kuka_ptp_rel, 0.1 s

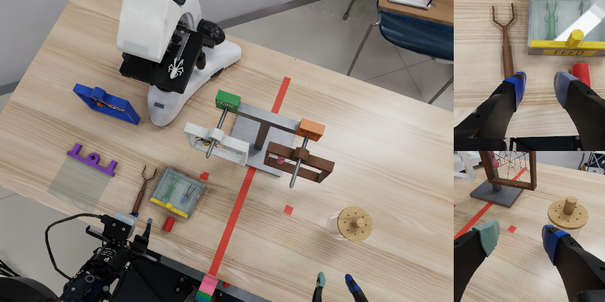R joints -49 58 -18 95 38 -4 53, 178 -207 172, 88 40 -25, 41 -91 -1, 42. L joints 40 -19 9 90 -17 9 -10, 141 191 48, 77 -2 -64, -3 -100 -1, 28. Camera 160 -3 820, 25 10 -96, 38 -93 0

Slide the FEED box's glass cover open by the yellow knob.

R: GRIP(40.4)
L: PTP_REL {A1 -0.36, A2 -0.12, A3 0.91, A4 5.13, A5 0.90, A6 2.48, A7 9.20}
L: GRIP(28.8)
